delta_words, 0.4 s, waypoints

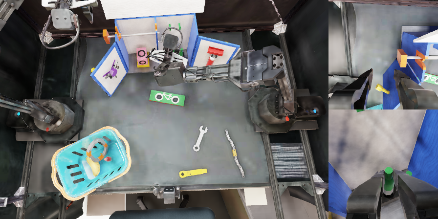R 37 698 461, 24 42 87, 96 0 -27, 9. L -271 521 446, 1 100 0, 100 -1 9, 32. Camera 814, -1 97 25, 100 1 0

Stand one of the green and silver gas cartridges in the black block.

R down 5 near 2 tipaway 0 close 9 L right 0 tipaway 0 open 1
